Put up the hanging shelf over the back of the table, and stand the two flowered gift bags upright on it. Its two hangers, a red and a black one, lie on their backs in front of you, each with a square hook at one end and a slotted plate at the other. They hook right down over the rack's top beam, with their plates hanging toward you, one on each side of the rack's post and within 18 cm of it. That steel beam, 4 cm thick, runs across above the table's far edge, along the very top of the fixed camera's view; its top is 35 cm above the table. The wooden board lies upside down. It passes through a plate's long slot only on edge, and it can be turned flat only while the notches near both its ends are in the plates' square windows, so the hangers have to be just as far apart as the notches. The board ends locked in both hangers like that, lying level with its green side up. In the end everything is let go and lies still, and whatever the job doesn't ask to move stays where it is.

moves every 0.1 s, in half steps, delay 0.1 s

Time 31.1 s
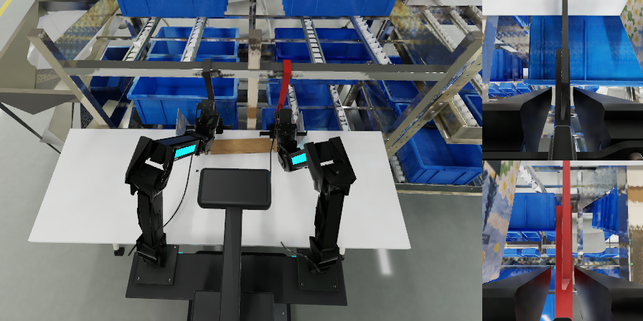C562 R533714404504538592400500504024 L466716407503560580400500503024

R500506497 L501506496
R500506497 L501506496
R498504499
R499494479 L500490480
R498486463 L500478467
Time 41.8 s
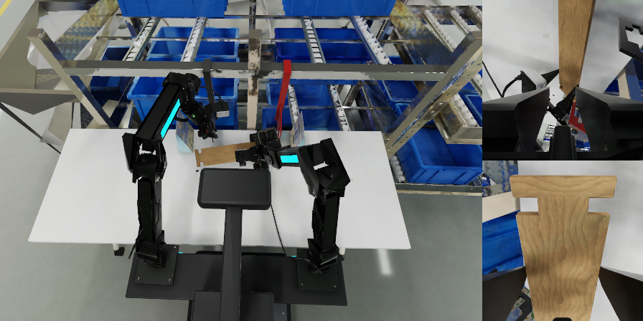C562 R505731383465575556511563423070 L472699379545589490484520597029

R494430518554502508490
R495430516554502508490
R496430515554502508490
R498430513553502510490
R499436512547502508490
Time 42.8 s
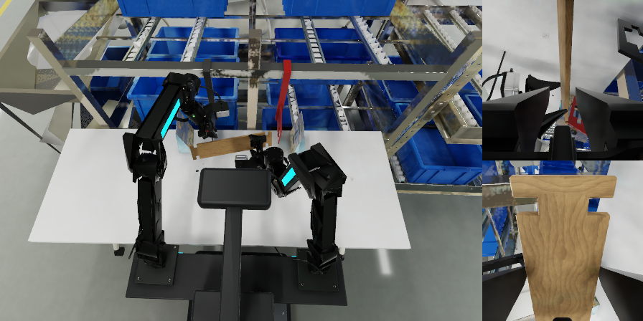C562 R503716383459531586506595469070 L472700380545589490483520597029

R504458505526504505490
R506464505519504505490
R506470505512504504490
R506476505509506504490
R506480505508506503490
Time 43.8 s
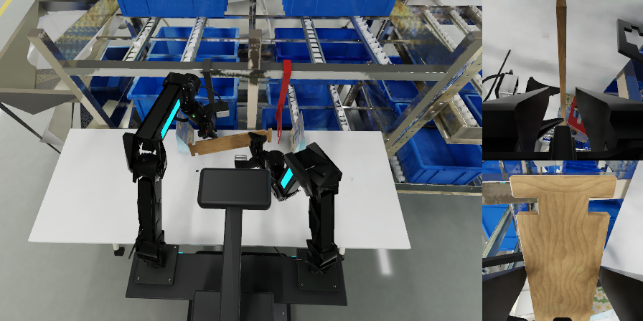C562 R503711383458520589504598480070 L472700380545589490483520597029

hold
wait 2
L510524497
L519550495
L516538495
L520528497
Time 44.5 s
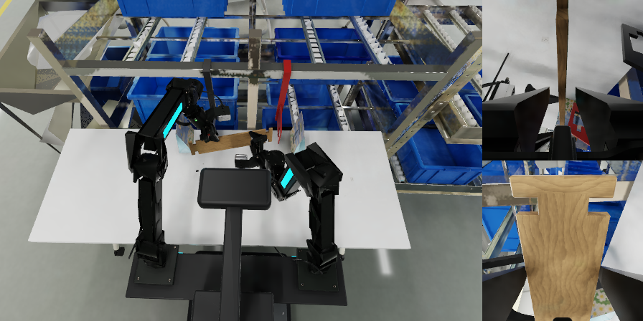C562 R503711384459519589504598481070 L473706379545589489483521596029

L520530497
L522532494
L517518498
L511516498
L510518497
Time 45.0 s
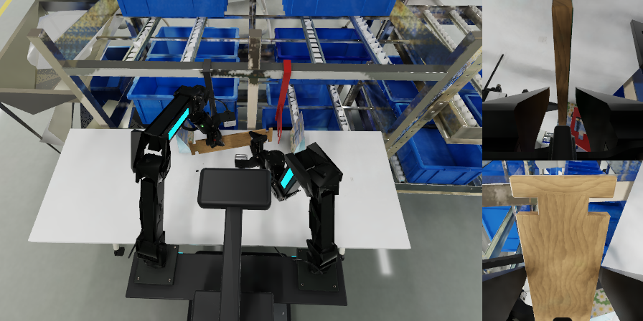C562 R503711384459519589504598481070 L477712378545589490483519597029

L511520496
L512518497
L510516497
L508516496
L508516496
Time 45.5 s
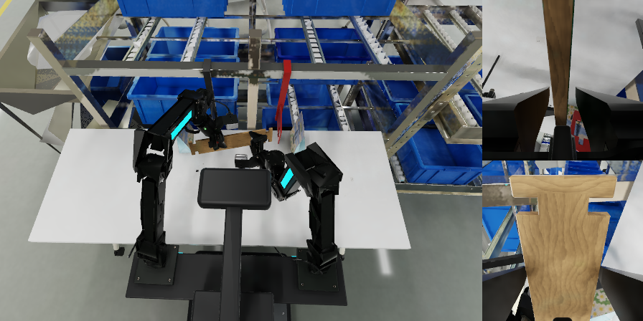C562 R503711384459519589504598481070 L479716378545589490483519597029

L508514496
L505508496500502500471
L502504497500500500471
L502502497498500499486
L501502498500500500494
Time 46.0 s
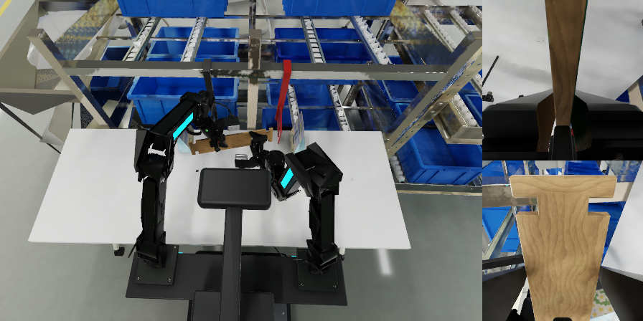C562 R503711384459519589504598481070 L480717378546588490483520597008

L501502498500500500494
L501502498500500500494
hold
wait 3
R500498503502500501515
R500498503502500501515
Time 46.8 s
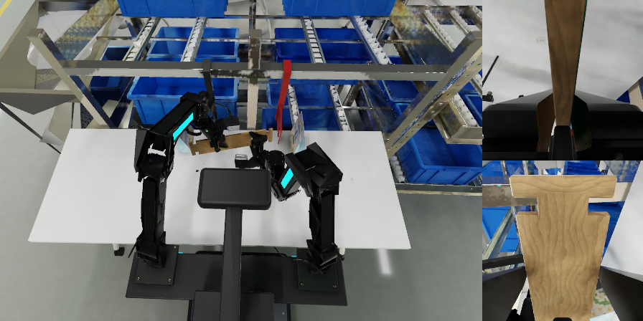C562 R503711383459519589504598481070 L480718378546588490483520596008

R499498502502500501512
R500504497
R500506497
R500506497
R501506498
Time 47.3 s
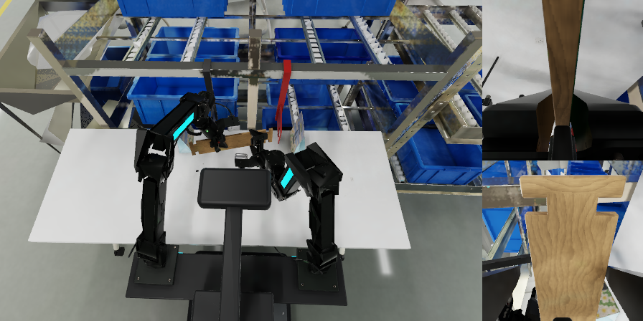C562 R503710384460518590503598482083 L480718378545589490483519597008

R508502483
R513500470
R514496468
R507498480
R505500484
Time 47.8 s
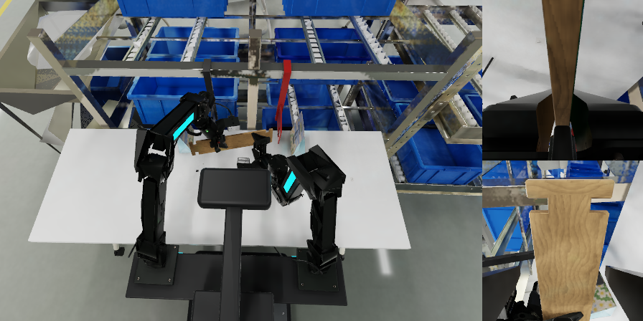C562 R505709379459517590503598482083 L480718378545589490483520597008

R508500483
R508500483
R507500485
R507502485
R507500485
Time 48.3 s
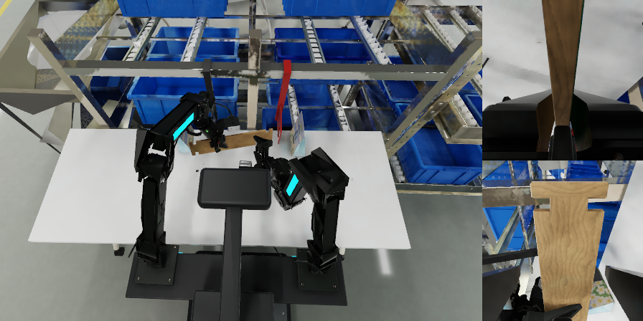C562 R507708376459517590503598482083 L480718378545589490483520597008

R505500486
R502502491
R501502496
R502504497
R501504498
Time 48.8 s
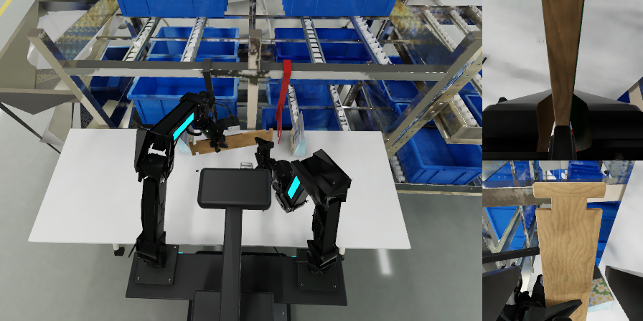C562 R508708374459517590503598482083 L480718378545589490483520597008

R500506497
R500504497
R500504497
R501504498
R500504500
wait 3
R529498492495506506463 L509520502509498502494
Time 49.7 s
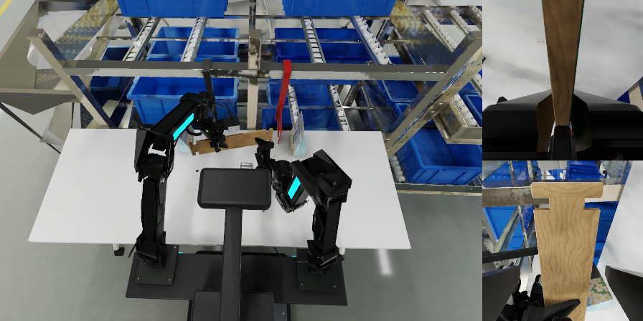C562 R508708374459518590503598482083 L480718378545589490483520597008

R558494484491512516463 L518540506518498503494
R573490483490516520477 L524552511524496505494
R572488482490516523494 L524548518526496505494
R570490480490514523500 L522542527526494505494
R569490482489514522500 L521540529526494505494
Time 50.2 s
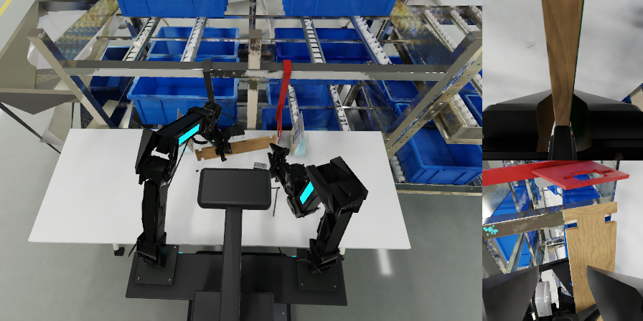C562 R522706370467519592489596476047 L484728377544590500481509598008

R569492482489514522500 L515524534519496505494
R569494479487514523500 L505510539510498503494
R563496480489512522500 L500504540506498502494
R537498488492508514500 L496506525
R530498490493506512500 L495508516
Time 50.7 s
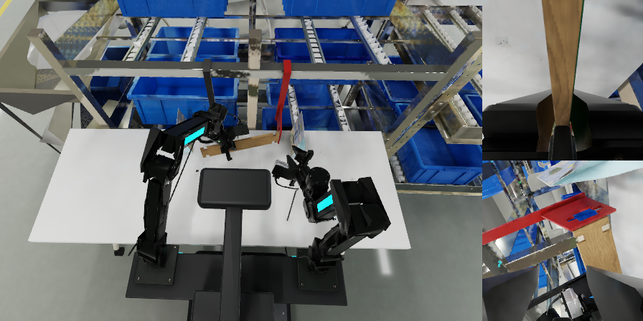C562 R538704365475522594471591471046 L488731384543590510479500598008

R533498490493506512500 L497506518
R533498490494506511500 L498506519
R524500491494504508500 L497506518
R519498495495504506500 L498506513
R516498495495504506500 L497506510
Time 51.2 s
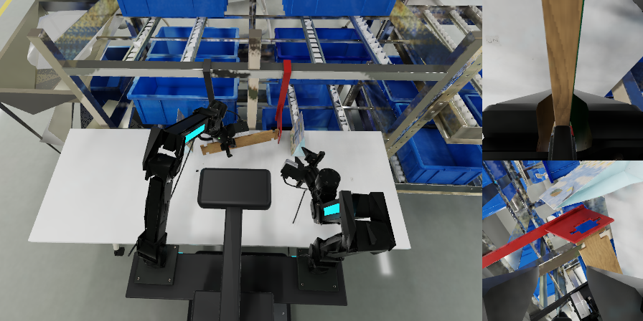C562 R545703363478524595463588470046 L488731387543590510478500598008

R514500495497502508500 L497506510
R514500495498502506500 L496506512
R514498495498502506500 L496506512
R512496497498502506500 L497506510
R507498498 L497506508
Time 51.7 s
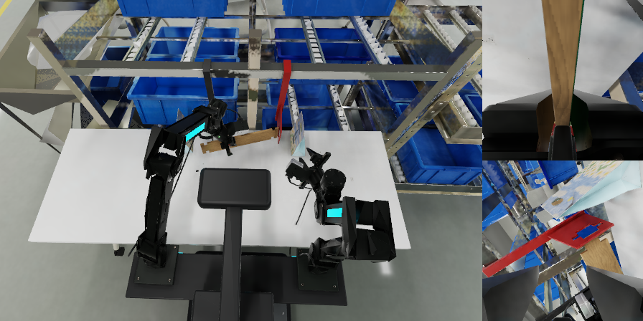C562 R549703362479525595459586469046 L488731388543590510478500598008

L498506506
L498506503
L496506505
L498506506
L499506504
L499502504
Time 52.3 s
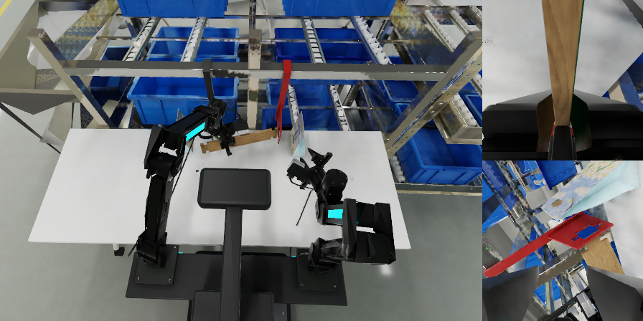C562 R550703362479525595458585468046 L487732389543590509478500598008

hold
hold
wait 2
L504500501
L508498503
L512498504
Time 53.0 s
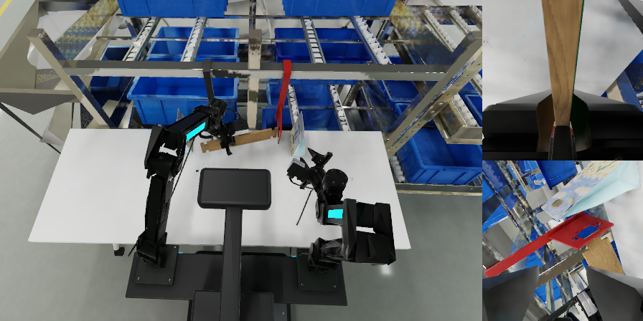C562 R550702362479525595458585468046 L487732389542590511478499598008

L514500501
L514502498
L514504498
L508502499
L502502497
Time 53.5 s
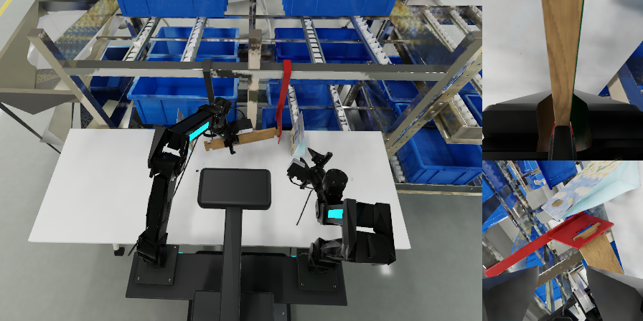C562 R550702362479525595458585468046 L491732391542590511480498598008

L498502496
L498502496
L498502496
L498502496
hold
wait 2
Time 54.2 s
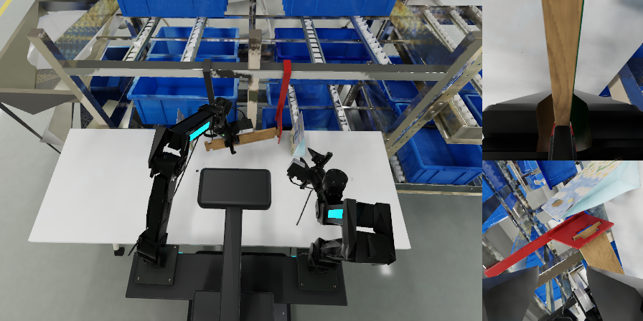C562 R550702362479525595458585468046 L491732390542590511479498598008

hold
L506500502502502501494
L512500507
L518500509500504500494
L518498509
L518498506500504500493
L520498507
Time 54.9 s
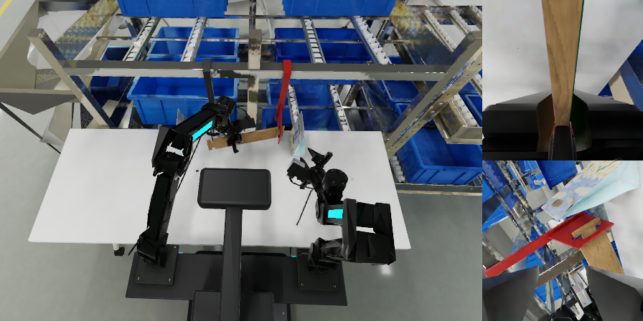C562 R550702362479525595458585468046 L494732392542590510481498598008

L526498509500506500494
L527500511500506500493
L523500515500514500493
L517500521500518500493
L509498514498518499494
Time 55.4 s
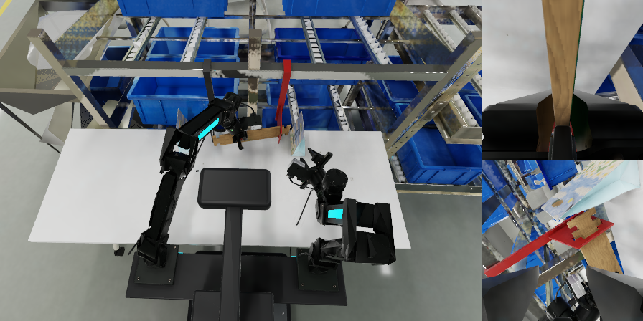C562 R550702362479525595458585468046 L499732395542591508486498599008

L504498511498516499494
L503498510498516499494
L500498510500516497494
L500498510498518496494
L500498510497518498494
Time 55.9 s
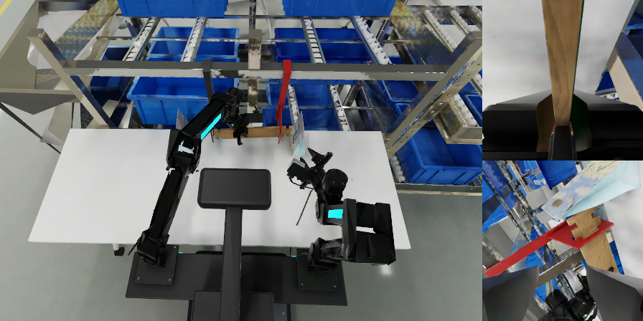C562 R550702362479525595458585468046 L500732399542591503498498600008

L501500506497514498494
L500500497498508499494
L501498496
L502498497
L502496497
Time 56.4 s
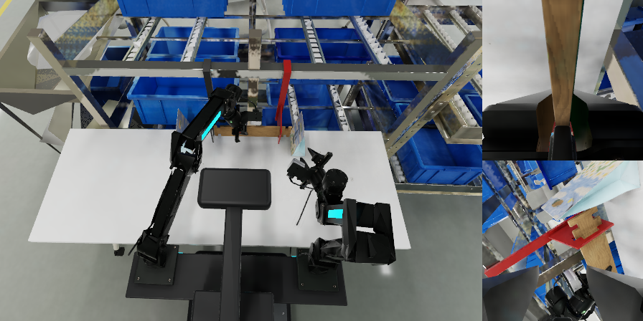C562 R550702362479525595458585468046 L500732401542591500504499600008

L502496497
L501498498
hold
hold
hold
hold
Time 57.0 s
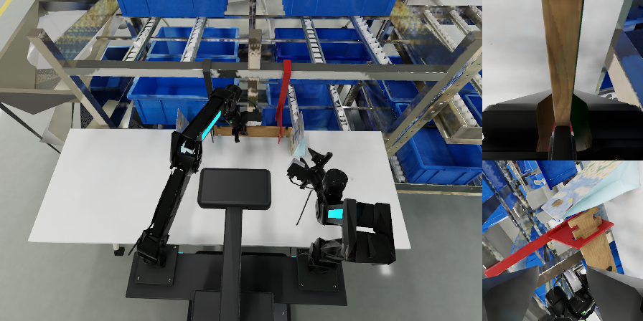C562 R550702362479525595458585468046 L500732401542591499505499600008

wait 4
L498498499
L497496500
L497496500
L496494499
L493498500
L488498499
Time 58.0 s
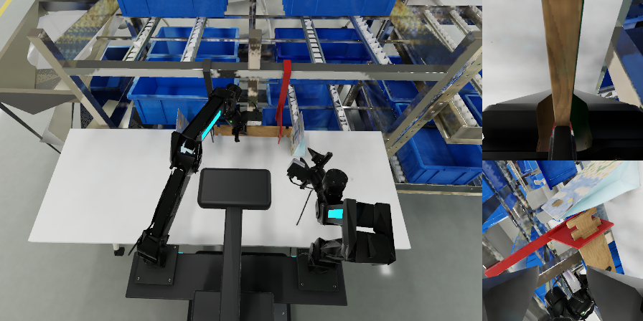C562 R550702362479525595458585468046 L500732401543590499505499600008

L486494502
L488492503
L489492504
L489492504
L489492502
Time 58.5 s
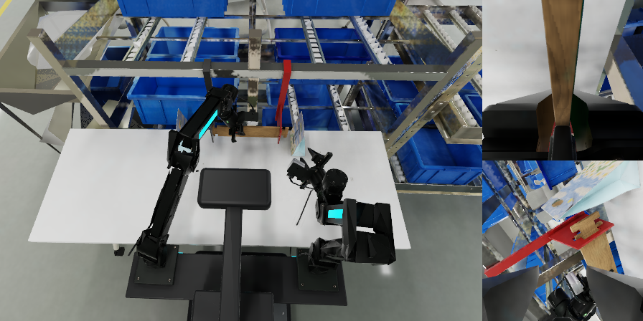C562 R550702362479525595458585468046 L496732401543590498505500600008

L489494502
L489494502
L489494502
L493494502
L498492503
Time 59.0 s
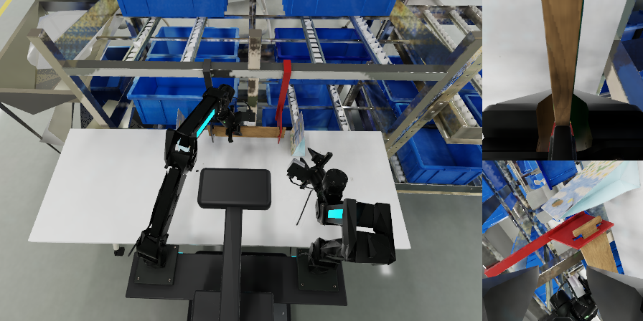C562 R550702362479525595458585468046 L494732401543590498505500600008

L502492501
L502494501
L503494500
L503494500
L502494501
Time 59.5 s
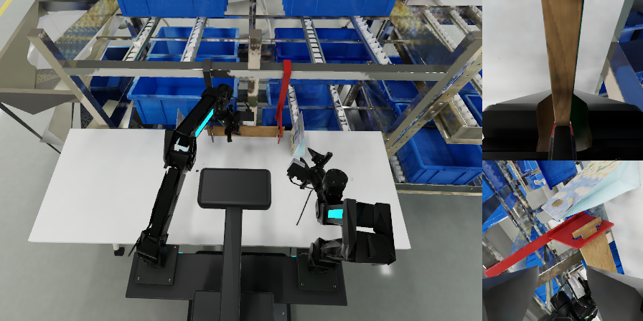C562 R550702362479525595458585468046 L493732401543590499505499600008

L502496501
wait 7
L501498498
L500494497
L501494498503498500493
L500496500506498499493
L501498506510500500494
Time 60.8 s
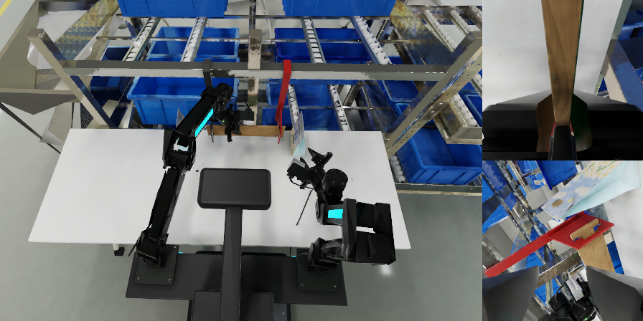C562 R550702362479525595458585468046 L493730401543590499505498600008

L500500507512500501494
L500502507514498501494
L498502509514498501493
L500500513517498501494
L498500513519498502494
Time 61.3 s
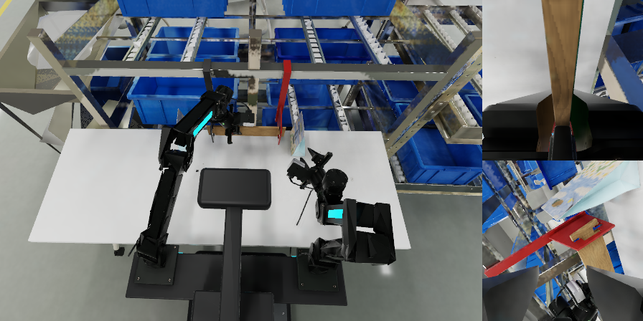C562 R550702362479525595458585468046 L494730401544589507505490599008

L498500513522498501494
L499500514522498501493
L499498514522498501494
L498498516523498500493
L498496516523498500494
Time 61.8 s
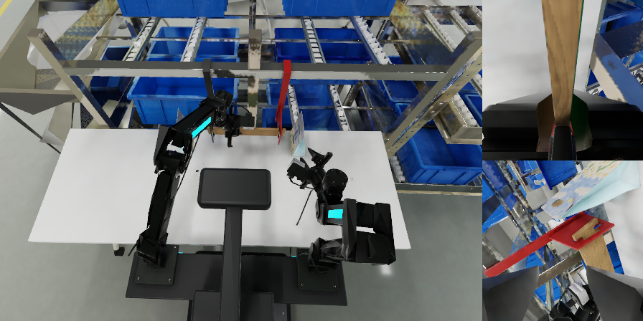C562 R550702362479525595458585468046 L493731402544588518505477597008

L499496517523498500494
L501496516523498500494
L501494516523498500494
L499494514517498501494
L498494513512496501494
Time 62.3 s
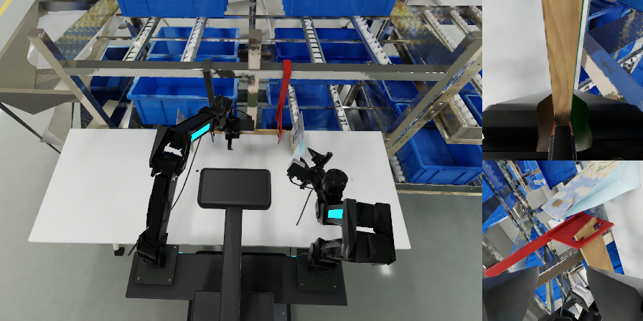C562 R550702362479525595458585468046 L494731403545584530505464593008

L497494510507496500494
L498496509
L498496509
L498496509
L498496506
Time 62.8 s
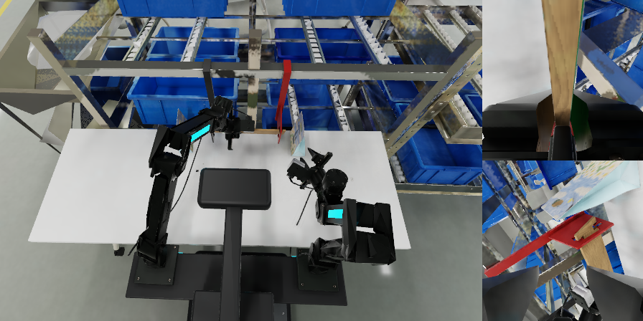C562 R550702362479525595458585468046 L494731403545583533505461592008

L499498504
hold
hold
hold
L500500503508500499494
L502498504516500499494
